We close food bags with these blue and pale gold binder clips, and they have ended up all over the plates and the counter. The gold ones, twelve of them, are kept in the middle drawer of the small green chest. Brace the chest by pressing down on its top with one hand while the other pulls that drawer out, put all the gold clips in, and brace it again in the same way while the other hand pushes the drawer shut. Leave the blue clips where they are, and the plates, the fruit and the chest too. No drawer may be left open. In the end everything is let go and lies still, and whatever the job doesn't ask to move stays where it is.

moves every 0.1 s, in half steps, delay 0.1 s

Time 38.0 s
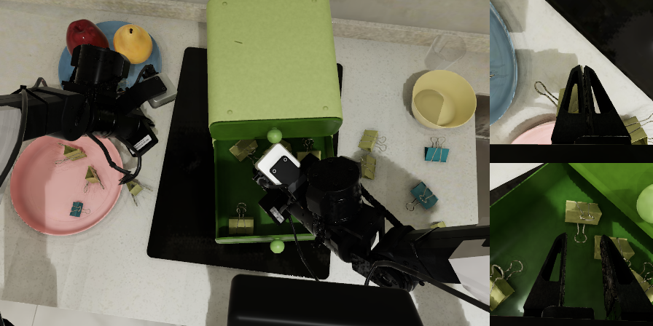C573 R512655299448559562570488570031 L463675321527591532557511419002

R541472491498492494507 L537458457513500491500
R548478501497494492500 L537454461513500491500
R550484500495492492500 L541454459511500491500
R548486505495494492500 L540456463509502491500
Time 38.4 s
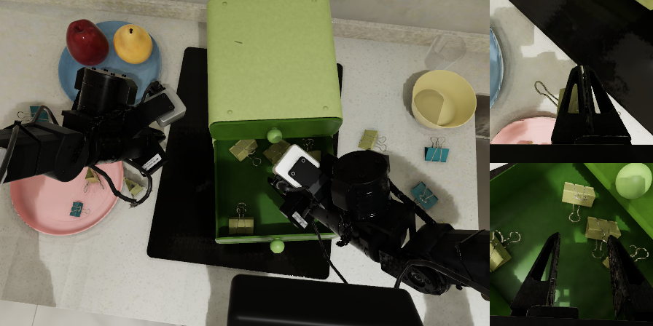C573 R519652297447564556565487575037 L470668314532587538558514420002

R551488508495494492500 L542456465507502491500
R551490510496490494500 L544454463505502492500
R549492513496492494500 L544456465505504492500
R551496514495494492500 L546458465503502492500
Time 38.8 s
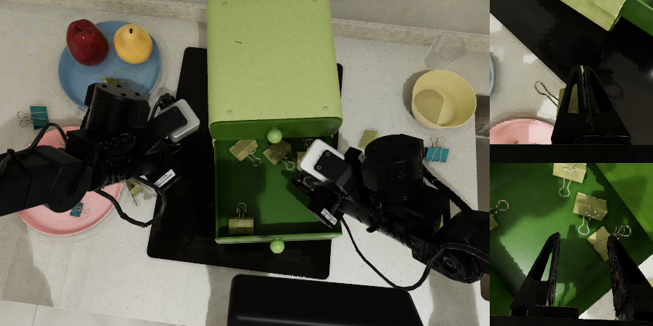C573 R527652297447569549558488580037 L478659308537583542558514420002

R551498516495492492500 L547458463501502492500
R547500517496494494500 L546460465499504492500
R553504518495492492500 L548462467498504494500
R562510520493488490500 L552460468498504494500
